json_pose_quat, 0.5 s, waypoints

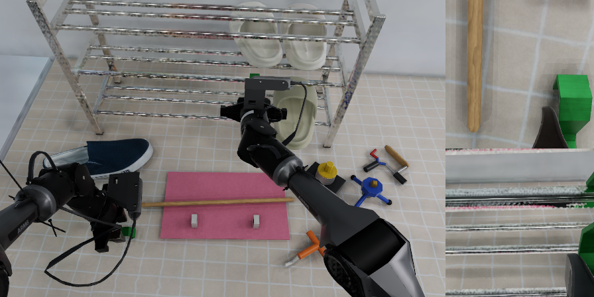R 576 -14 170, 89 2 -45, 2 -100 -1, 22. L 284 261 45, 2 -17 -99, -99 -17 0, 40. Camera 10 11 764, 58 5 -81, 8 -100 0
{"right": {"position": [0.576, -0.014, 0.170], "rotation": [0.008, -0.852, -0.007, -0.524], "gripper": 0.022}, "left": {"position": [0.284, 0.261, 0.045], "rotation": [0.057, 0.761, -0.643, 0.063], "gripper": 0.040}}

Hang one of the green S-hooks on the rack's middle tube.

{"right": {"position": [0.588, -0.013, 0.160], "rotation": [0.015, -0.847, -0.004, -0.531], "gripper": 0.000}, "left": {"position": [0.286, 0.255, 0.024], "rotation": [0.057, 0.762, -0.641, 0.072]}}
